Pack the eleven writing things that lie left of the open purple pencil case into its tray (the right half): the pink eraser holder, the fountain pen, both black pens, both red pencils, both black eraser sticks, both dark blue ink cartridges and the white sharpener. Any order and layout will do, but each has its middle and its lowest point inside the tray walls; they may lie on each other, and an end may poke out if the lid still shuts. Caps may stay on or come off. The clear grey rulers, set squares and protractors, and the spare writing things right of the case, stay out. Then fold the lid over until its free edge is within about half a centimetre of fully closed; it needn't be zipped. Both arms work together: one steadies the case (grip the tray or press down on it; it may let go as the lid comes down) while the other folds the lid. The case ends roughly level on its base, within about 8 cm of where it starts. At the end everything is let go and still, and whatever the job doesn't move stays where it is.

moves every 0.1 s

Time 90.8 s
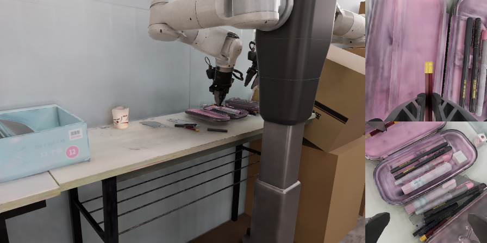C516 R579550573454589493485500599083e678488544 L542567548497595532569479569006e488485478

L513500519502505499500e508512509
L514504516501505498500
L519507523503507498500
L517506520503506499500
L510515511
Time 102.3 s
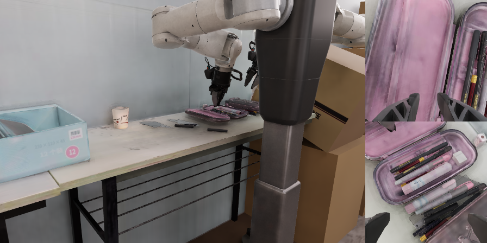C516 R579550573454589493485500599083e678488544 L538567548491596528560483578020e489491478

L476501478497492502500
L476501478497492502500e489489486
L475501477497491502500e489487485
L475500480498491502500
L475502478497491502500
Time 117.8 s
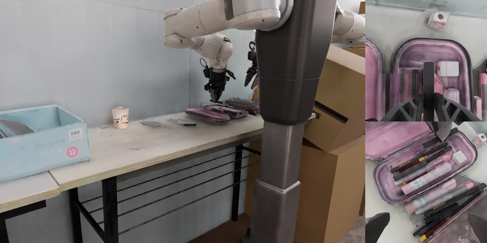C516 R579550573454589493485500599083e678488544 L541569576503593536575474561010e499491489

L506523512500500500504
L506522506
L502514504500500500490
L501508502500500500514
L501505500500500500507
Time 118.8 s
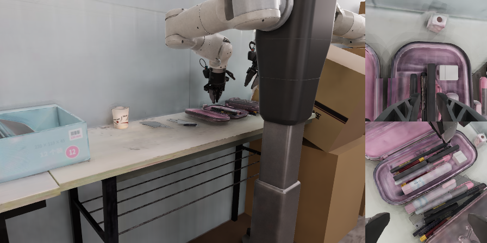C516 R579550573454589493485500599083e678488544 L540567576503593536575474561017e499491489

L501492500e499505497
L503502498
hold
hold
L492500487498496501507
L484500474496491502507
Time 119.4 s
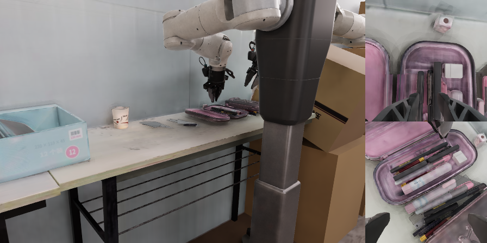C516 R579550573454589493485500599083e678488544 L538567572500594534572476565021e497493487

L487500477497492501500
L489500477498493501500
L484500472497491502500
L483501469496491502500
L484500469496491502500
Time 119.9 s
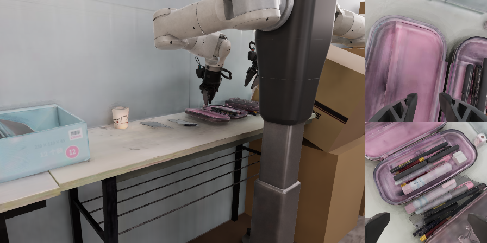C516 R579550573454589493485500599083e678488544 L530567558492596528561483577023e490492479

L484501469496490503500
L484501470497490503500
L483501469497491502500
L482501469496490502500
L483501469496490502500e490487487
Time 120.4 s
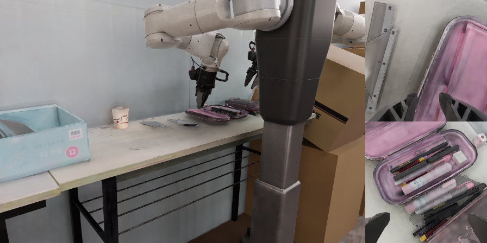C516 R579550573454589493485500599083e678488544 L520568541483597519545491589023e484491470

L484504470497491502500e491485487
L483504472497491503500
L486505474497492502500
L490503482498494501500
L492504486498495501500
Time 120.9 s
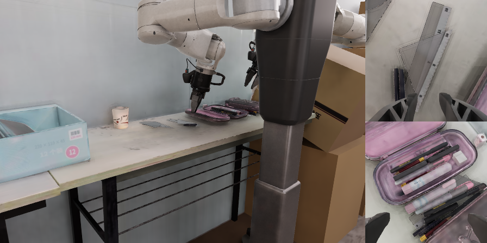C516 R579550573454589493485500599083e678488544 L513570529478597511532496595023e481487464

L492505487498496501500e498490498
L493505488498497501500e498488498
L493502492499497502500
L496502493
L496502494500498501500
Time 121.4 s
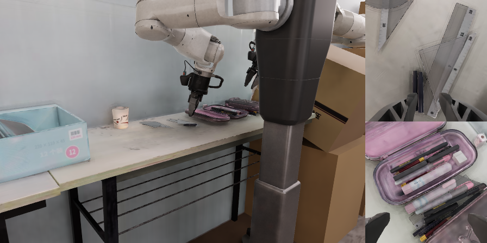C516 R579550573454589493485500599083e678488544 L510572524476597508527499596023e480484462

L495502494
L496502494499498500500
L497502494e499494500
L498502496e500493501
L498500499
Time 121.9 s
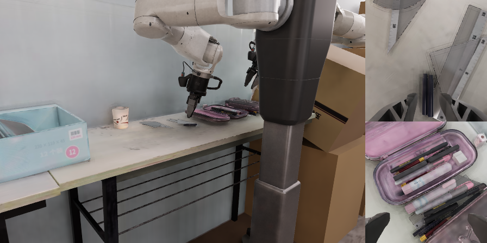C516 R579550573454589493485500599083e678488544 L509573521476597507525500597023e479483461

hold
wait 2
L500509501
L500518501500502501500
L500520499
L500517499
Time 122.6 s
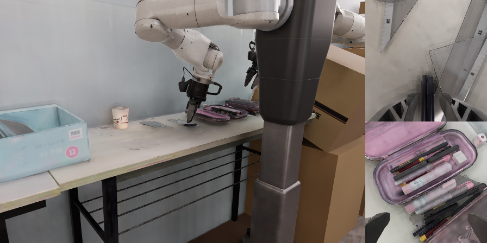C516 R579550573454589493485500599083e678488544 L509579522475597507527500596023e480485462

L500512500
L501508499
L500504500500500500485
L500502500500500500485
L500501501500500500493
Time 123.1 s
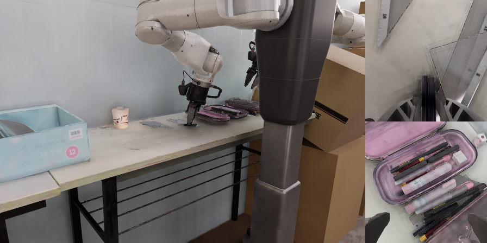C516 R579550573454589493485500599083e678488544 L509582521475597507527500596013e480487462

hold
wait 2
L501495500500500500504
L501489500
L500477501
L500468501
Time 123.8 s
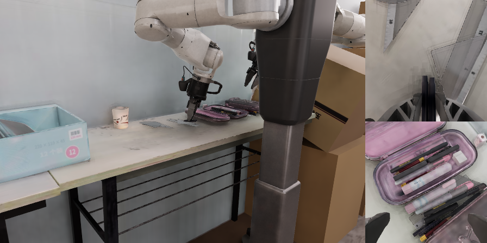C516 R579550573454589493485500599083e678488544 L509576521475597506526500596013e480484462

L500479501
L500494501
hold
hold
L506496510501504499500
L512491520502507498500
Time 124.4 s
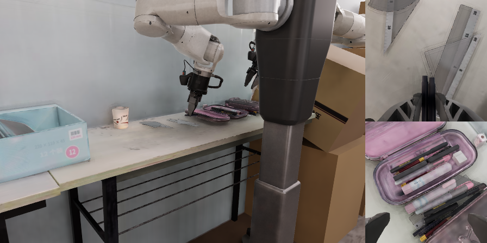C516 R579550573454589493485500599083e678488544 L511571524476597508530499595013e480482463

L515489529504509498500
L516490532504510498500
L517491531504510497500
L516493532505510497500
L517496532504510498500
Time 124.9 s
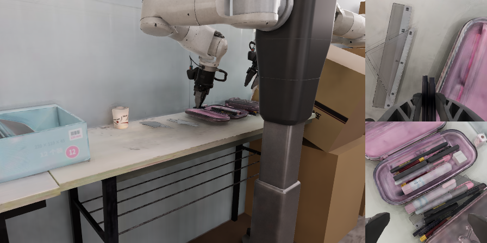C516 R579550573454589493485500599083e678488544 L520567540483597519548491587013e483482470

L518498532504510498500e509513514
L517498532504510497500e509515512
L518500530503510497500
L518499533505510497500
L510500519503505498500
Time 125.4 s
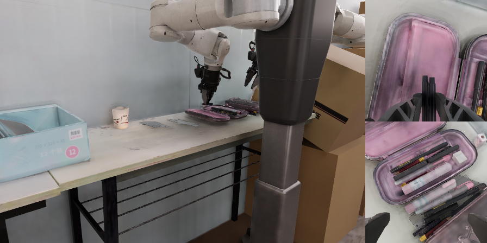C516 R579550573454589493485500599083e678488544 L529567555492596528562482576013e488486478

L509500518502505499500
L515500527503510498500
L518500532504511497500e513514513
L516504531504509498500e514517512
L518509529504509497500
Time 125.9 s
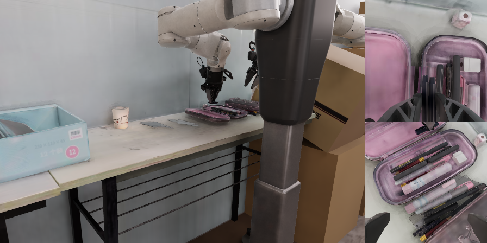C516 R579550573454589493485500599083e678488544 L537568569501594535574476563013e494491484

L513516521502505498500
L507524512
L505522505
L503515502
L501507501500500500514
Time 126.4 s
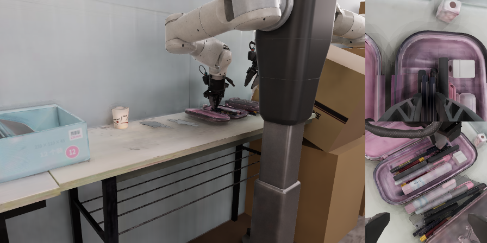C516 R579550573454589493485500599083e678488544 L541576574503593535575474561015e499495488

L501504500500500500507
L500499500e500505498
L500497499
L495479496
L491462493
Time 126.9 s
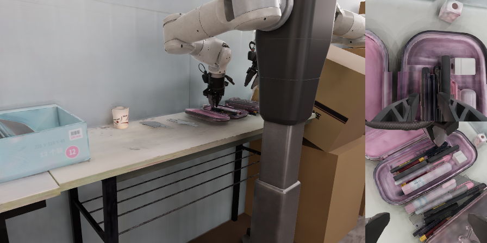C516 R579550573454589493485500599083e678488544 L539572573503594535575475562021e498495487

L494471498
L500491500
hold
hold
hold
R498504496500497500460 L496500495502505501520
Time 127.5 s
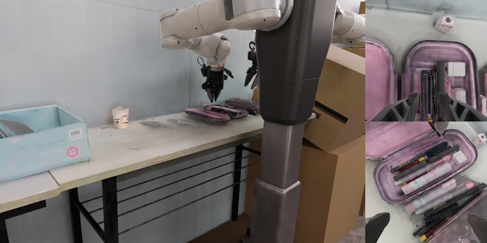C516 R579550573454588493485500599076e678488544 L538567572503593536576474560025e495492485

R497508492500494501460 L492500490505509501520
R499507494499496500460 L494499493504506501511
R500506494499497499472 L496499494504506501500
R498507492500495500484 L494498493505509501500
R498509490500494500495 L490500489505510502500
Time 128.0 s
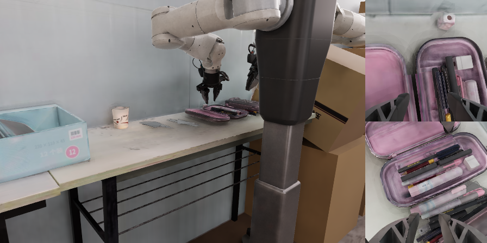C516 R578553570454588489476500597023e678487545 L534567568507590543584471546040e489491477

R499507494499496500500 L495499493504507501500
R498507493499496500500 L495500493504507501500
R498509491500494500500 L493499492506510501500
R497511488500493500500 L491499489505510501500
R498508491499495500500 L495499493503507501500
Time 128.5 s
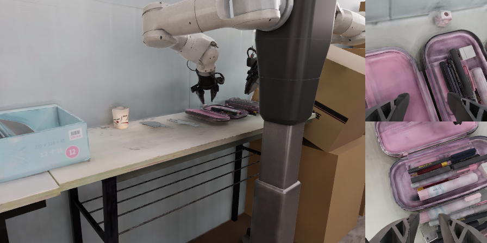C516 R576557566454588484467500594023e677486548 L530567564513586549590470530040e483490468

R499508491499495500500 L495499493504507501500e494504485
R498510491500494500500 L493499491506509501500e492504479
R497511489500493500500 L493500489505509501500
R499508492499495499500 L496500492503507501500
R499508492499495499500 L495499493504507501500
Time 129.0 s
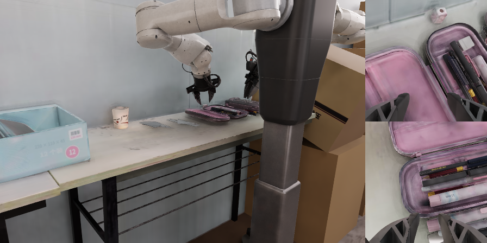C516 R575561562456587479458500591023e675485551 L527566560518582554594470514040e480490460

R498510491500494500500e496502506 L493499492506509501500
R498511489500493500500e495502506 L491500489505510501500
R497506493499495501500 L494500492503507501500
R497507494500495500500 L493499493504507501500
R497509492500494500500 L493499491506509502500
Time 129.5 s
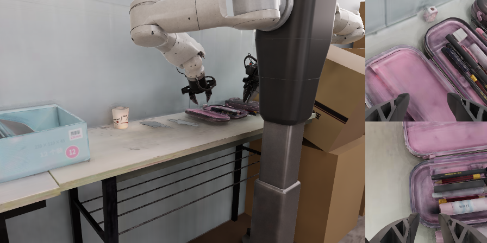C516 R573565557458587475448500585023e672484555 L523566555525578557596471496040e478489451

R497510489500493500500 L490500489505509502500
R499508493500496500500 L496499493503507500500
R499507494499496500500 L493499494504507501500e499502487
R498509494499496500500 L491499491506509502500e498501483
R498510493500496500500 L490501489505509501500
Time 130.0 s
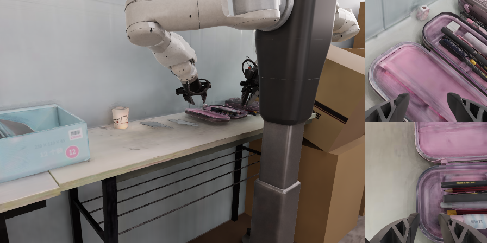C516 R572569554459587471441499581023e668482559 L519566550533573559594475479040e476488443

R500507494 L494500494503506501500
R500506495499497499500 L492499495504506501500
R498507495499497500500 L492499492506510501500
R498509495500497500500 L488501489506510502500
R500506496 L492500494504505501500
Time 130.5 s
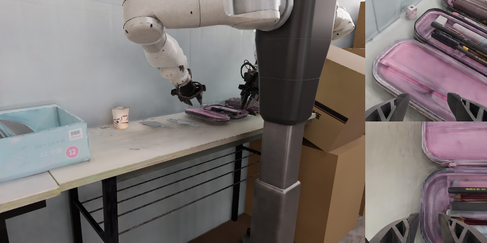C516 R570572552461586469437499578023e664480563 L516566546541569560590479463040e476487438

R499507495 L493501495504507501500
R497510495 L493503492507513502500
R499508495 L490504493505509502500
R499508496 L493506495505508502500
R498509496 L495507496507511502500
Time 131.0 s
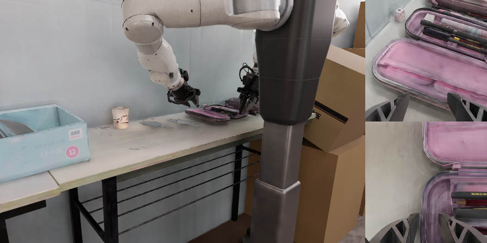C516 R569576550460586469437499578023e660478566 L513568543550564559582487445040e476487437

R499508495 L496509494505510501500
R500506496 L498510497504508501500e501510502
R500505497 L500510499504507501500e502511503
R499505498e490493507 L500509500503505500500
R499505498e489492507 L500507501503505501500
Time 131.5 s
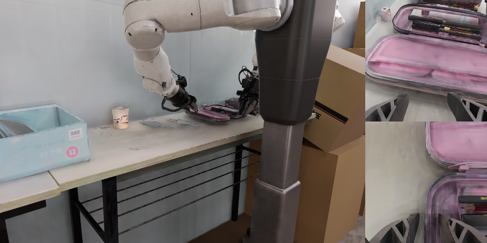C516 R568578548461586468437500578023e656476569 L513572542556561556574492434040e476490438

R500504500 L500507500503505501500
R499503500 L501507499502505500500
L500505499
R501501499500500499477 L500504500501502501500
R500500499500500500477 L502505500502502501500
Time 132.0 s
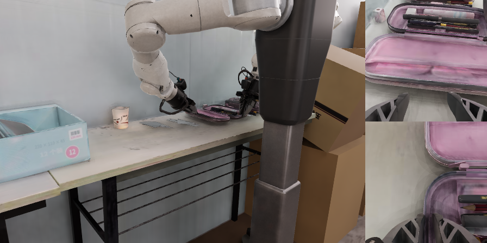C516 R568579548461587469437500578007e654475571 L513575542559559555570496429040e477492441

R500500499500500500491 L502506500501503500500
L501506500
L501505500501502500500
L502504499502503500500
L501504499
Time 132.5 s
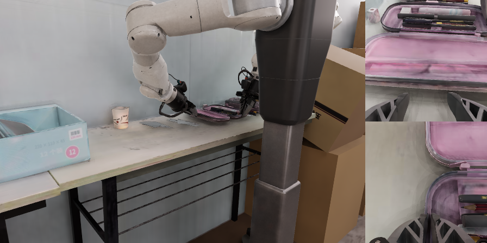C516 R568579548461587469437500578004e654475571 L513577542561558554568497426040e477493442

L501504500500502501500
L502504500
L501503500501502500500
L501503499
L501504499501502500500
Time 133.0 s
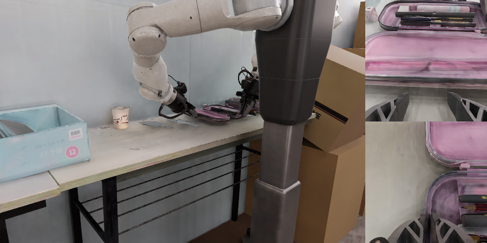C516 R568579548461587469437500578004e654475571 L513578543562558553566498425040e477494444

Re497496502 L502504500
Re497496502 L501504500501502501500
L501503499
L501503499501502500500
L502503499
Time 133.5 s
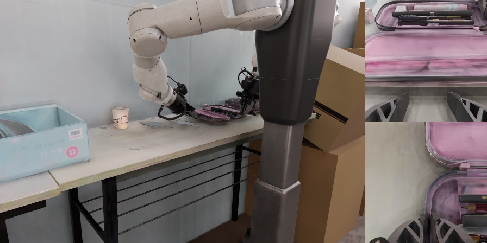C516 R568579548461587469437500578004e654474571 L514579543563557552564500423040e478495445

L501503500
hold
hold
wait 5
L506502504
L513504509
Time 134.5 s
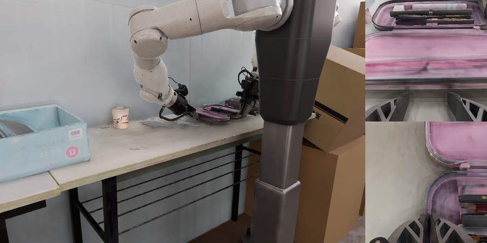C516 R568579548461587469437500578004e654474571 L516580544564557552563500422040e478495446

L514501511
L512496511
L509485509
L507475508
L504470508
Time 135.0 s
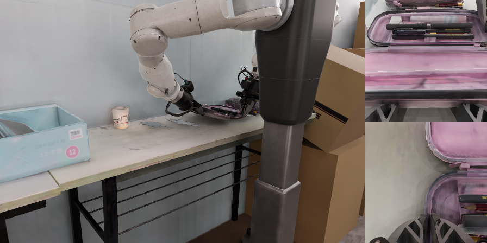C516 R568579548461587469437500578004e654474571 L521575548564558551563500422040e478494448

L504471507
L507470509
L511470511e499495497
L515471514e500498501
L519475515
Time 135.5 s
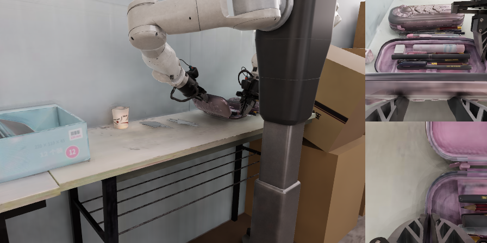C516 R568579548461587469437500578004e654474571 L526562552563558551563500422040e477491448

L522479518
L522482520
L513489512
L512493511
L514495514
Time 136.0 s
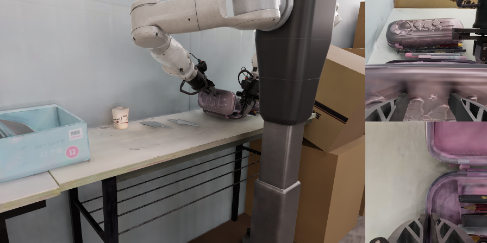C516 R568579548461587469437500578004e654474571 L536556560564557551563500422040e478490454

L513495512
L508499509
L508500509
L508500508e503508506
L505500507e503508504
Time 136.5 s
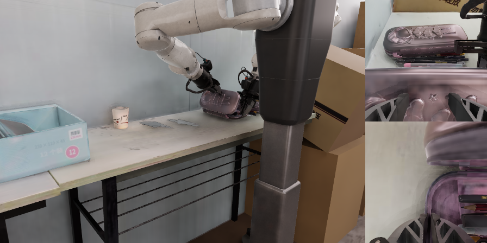C516 R568579548461587469437500578004e654474571 L541556564564557552563500422040e480492459

L503500504
L503499504
L503500505
L504501505
L504501506
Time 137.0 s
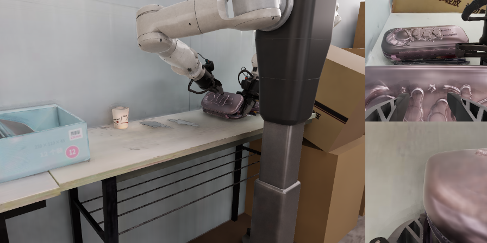C516 R568579548461587469437500578004e654474571 L543557566564557551563500422040e481493460

L503500504
L500499502
hold
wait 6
R501498501500500500514 L501501501
R502496501500500500511 L502501502
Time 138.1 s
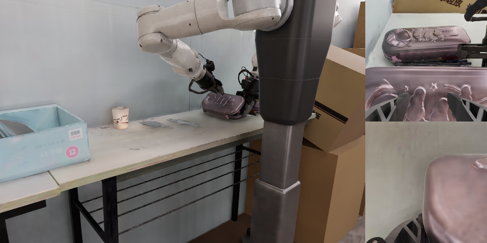C516 R568579548461587468437500577011e655475570 L544557567563557552563500422040e481494461

R504492502500500500507 L504502503
R505489504 L504502503
R503489505 L504502503
R506492506 L505503504
R509494507 L506504504
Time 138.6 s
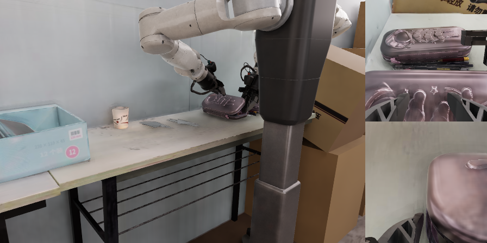C516 R572575550462587468436500577014e663479564 L546558568564557552563500422040e482495463

R510495508 L506505504
R507496507 L505504504
R507496508 L505504503
R510496509 L505505504
R510496509 L505507504
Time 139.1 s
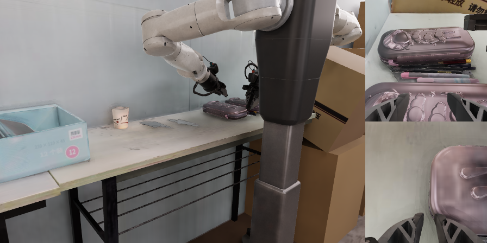C516 R577572554462587468436500577014e671486556 L548560571564557552563500423040e484496466

R511496508 L504507503
R510497507 L504506502
R509498506 L505505503
R508497505 L505506503
R507495504 L504508503
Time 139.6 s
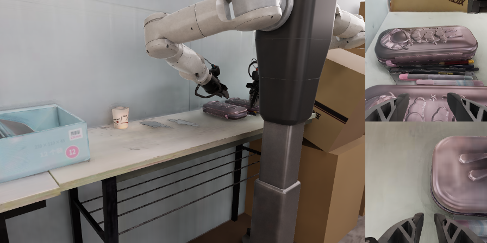C516 R581570556462587468436500577014e675489550 L550562572564557552563500423040e485498468

R506495503 L504508502
R505496502 L504507502
R505496502 L504506502
R504496502 L503506502
R504497502 L503506501
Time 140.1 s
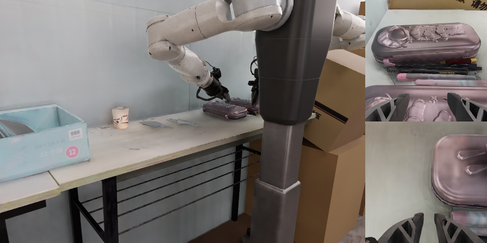C516 R583568558461587468437500577014e676490547 L552565574564557552563500423040e487499470

R504498501 L503505501
R503498501 L502505501
R502498500 L502504501
R502498500 L502505500
R503498500 L502504500
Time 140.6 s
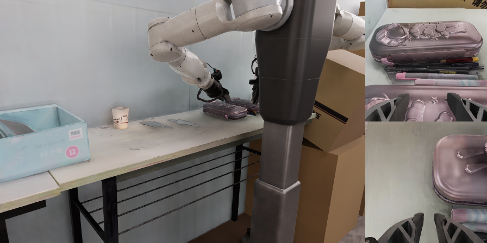C516 R584567558461587468437500577014e677491545 L553567574564557552563500423040e488500471

R503498501 L501504500
R502499501 L502503501
R502499501 L502504500
R502499500 L502504500
R502499500 L501504500
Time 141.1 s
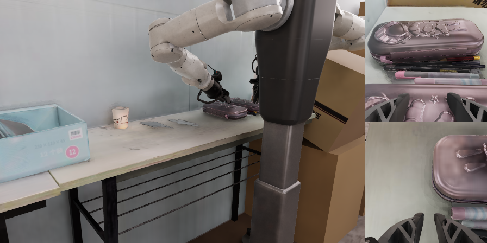C516 R585566558461587468437500577014e678491545 L553568575563557552563500423040e488501472

R502498500 L502503500
R502498501 L502504500
R502499501 L502504500
R503499501 L501504500
R503499500 L502503501
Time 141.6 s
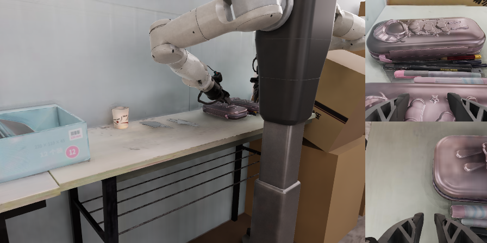C516 R586565559461587468437500577014e678491544 L553570575563557552563500423040e489502472

L502502500
L501502499
L500502499
hold
hold
L500502499
L501502499
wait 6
L496491496
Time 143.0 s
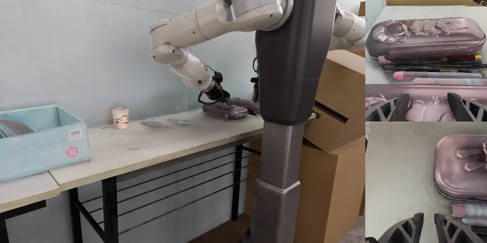C516 R586565558461587468437500577014e678491543 L554570575564557552563500422040e489501472

L492481493
L488466493
L488457493
L493470497
L500487500
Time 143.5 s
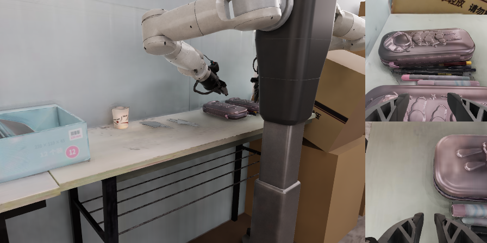C516 R586565558461587468437500577014e678491543 L549558571563558552563500423040e484495466

L502495500
L500496501
L500496502
L500496502
L500496502
L500496501
L500495501
L501496501
L500496502
L500496502
L500496502
L500496501
L500496501
L500496501
L500496502
L500496502
L500497501
L500497501
L500497501
L500497502
L499497502
L499498501
L500498501
L500498501
L500498501
L500498501
L500498501
hold
